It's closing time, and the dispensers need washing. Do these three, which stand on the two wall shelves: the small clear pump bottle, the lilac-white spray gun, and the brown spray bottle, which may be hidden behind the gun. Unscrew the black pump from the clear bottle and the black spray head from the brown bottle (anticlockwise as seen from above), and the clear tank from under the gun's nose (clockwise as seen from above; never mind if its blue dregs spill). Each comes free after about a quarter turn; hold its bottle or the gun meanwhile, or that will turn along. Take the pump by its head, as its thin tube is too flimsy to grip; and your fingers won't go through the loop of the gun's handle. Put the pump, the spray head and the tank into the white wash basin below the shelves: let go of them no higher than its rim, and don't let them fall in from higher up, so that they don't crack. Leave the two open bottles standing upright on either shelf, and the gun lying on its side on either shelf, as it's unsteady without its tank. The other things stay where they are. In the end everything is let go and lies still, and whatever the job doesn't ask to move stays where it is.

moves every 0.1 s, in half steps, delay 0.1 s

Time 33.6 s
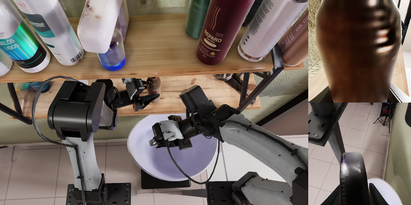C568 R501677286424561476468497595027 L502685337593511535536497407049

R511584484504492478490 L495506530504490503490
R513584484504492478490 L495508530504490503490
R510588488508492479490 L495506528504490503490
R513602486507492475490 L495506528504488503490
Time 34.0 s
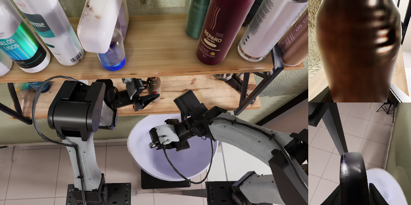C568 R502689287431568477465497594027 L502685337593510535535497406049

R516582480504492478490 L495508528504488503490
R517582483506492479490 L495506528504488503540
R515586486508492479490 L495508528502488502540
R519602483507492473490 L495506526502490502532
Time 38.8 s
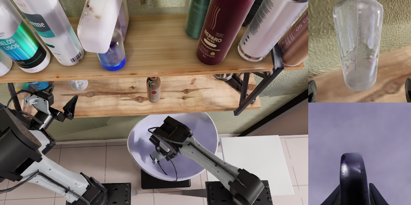C568 R521821305511599514448494585027 L419682334538514591592501461098

R527514495502500490490 L488500500497496495500
R527514497504500491490 L490498500
R527514495504500491490 L494498499
R528512493502498490534 L494498497
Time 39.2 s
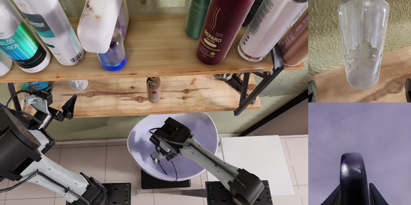C568 R521823306512598515448493585027 L418683335537514592593500462098

R528508491500498490534 L496498497
R524506490499498492526 L496498497
R522504492501500492500 L498496498
R522504492501500492500 L498496500
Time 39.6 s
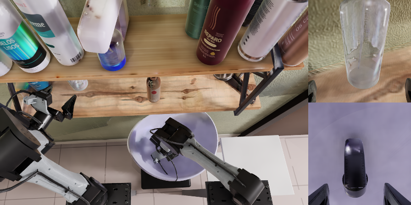C568 R522823306513598515448494585060 L417683334537514592593499463098

R522504490501500492500 L498496500
R520504489501500494500 L500496500
R516504491 L500496500
R510502492 L500494500
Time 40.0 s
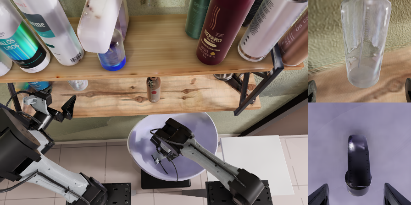C568 R524824306515598516448494585060 L417683334537515592593499463098

R507502493 L500496500
R503500494 L500494500
L500496500
hold
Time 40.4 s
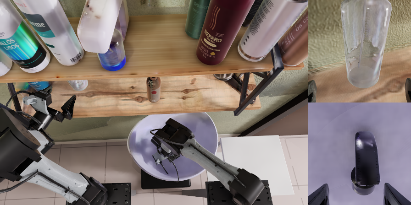C568 R525824305516597515448495585060 L417683334537514592593499463098

hold
hold
hold
R493486503502502500488 L503496505
R487474504506506501488 L509494508
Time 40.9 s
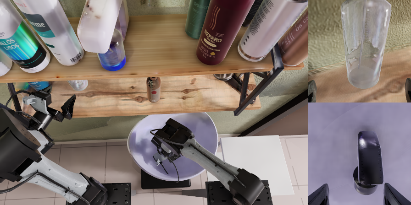C568 R526824305517597515448496585057 L417683334537514592593499463098

R474444512511510504490 L514494515
R454418518515514509500 L518494522
R439418532516512511500 L521496520
R426412542517514517500 L522496524
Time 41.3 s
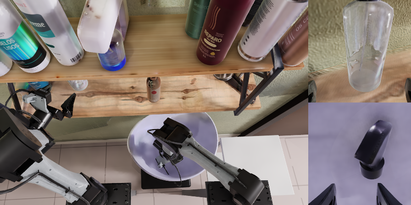C568 R529818300520597514451497587045 L417682336536514592593499464098

R426404540515516521500 L523496529
R434406529511516518500 L523496531
R435408521506516521500 L522500536
R436406515506516525500 L519502540
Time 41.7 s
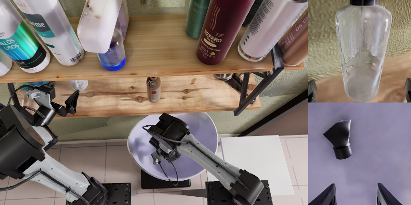C568 R524806303517597518457490590045 L420681339536514592593499464098

R439410513504514525500 L517506540
R433406510501514527500 L518516538
R431404510499514528500 L518522538
R433408508499514528500 L518526534497500495500
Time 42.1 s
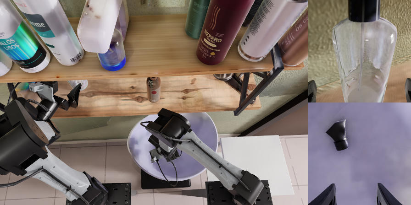C568 R521794302512598518464487593045 L422679344536513592593501463098

R433416510501512529500 L517524529
R440426508501510527500 L516524525495500495500
R446434505500508522500 L514522523494500497500
R448442505500508520500 L513520521
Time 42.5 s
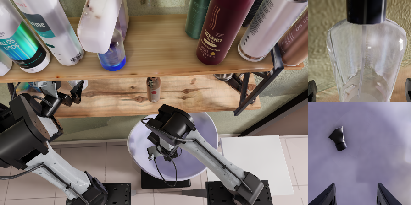C568 R518783301505598517471485595045 L423680348536513592593501464098

R448448509500506520500 L513524517
R451454512501504518500 L514526513495502495500
R453458512501504516500 L514528513495502495500
R453458512503504517500 L514526513494502497500
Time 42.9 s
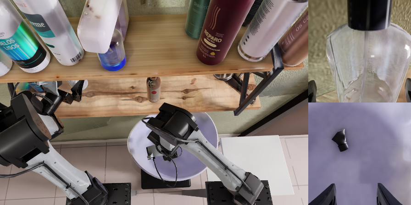C568 R517779300502599516474485596045 L424680350535513593593501464098

R453458512503504517500 L516522515
R454458510503502517500 L516520515
R453460512503502517500 L514522513
R453464514503502517500 L512524510
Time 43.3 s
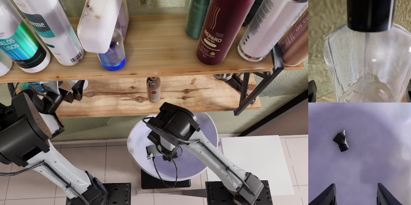C568 R516776300501599516476485596045 L424680351535513593593501464098

R455470514503500515500 L513524508
R457474515503500515500 L513526506494502497500
R459474515501500514500 L513526506495502495500
R459474513502500513500 L513526506495502495500
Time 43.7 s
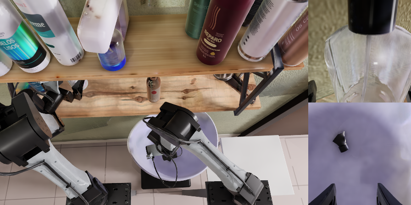C568 R516775300500599516477485596045 L424680352535513593593501464098

R459474513502500513500 L511518504
R466480510502500511500 L506506503
R479488506501500506500
R491496503
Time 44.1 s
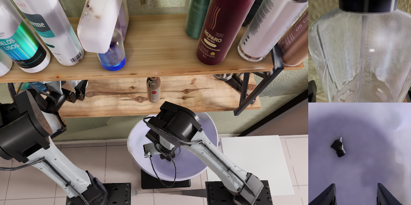C568 R512772301496599516478483596045 L426683352536515592593498464098

R496498501
R498498502
R497498504
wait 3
L503500505500500500487
